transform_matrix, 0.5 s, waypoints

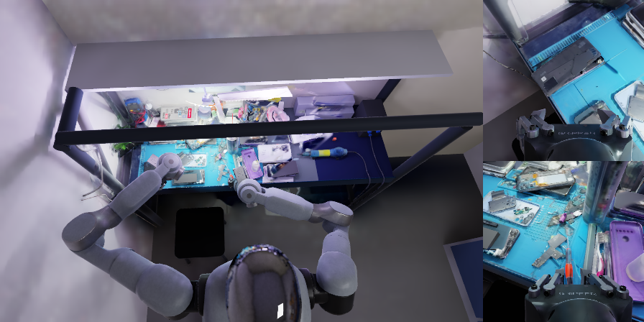R 511 52 49, 55 20 -81, 34 -94 0, 27. L 499 378 75, 19 30 -93, 84 -55 0, 87. Camera 9 39 1302, 42 -2 -91, -5 -100 0
right matrix: 0.763 0.335 0.553 0.511 0.270 -0.942 0.199 0.052 0.588 -0.002 -0.809 0.049; gripper: 0.027
left matrix: 0.510 0.838 0.193 0.499 0.782 -0.545 0.301 0.378 0.358 -0.003 -0.934 0.075; gripper: 0.087

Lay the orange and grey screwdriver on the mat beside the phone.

right matrix: 0.762 0.337 0.553 0.518 0.274 -0.941 0.196 0.059 0.587 0.002 -0.810 0.043; gripper: 0.025
left matrix: 0.526 0.824 0.209 0.498 0.766 -0.566 0.304 0.382 0.369 0.000 -0.929 0.077
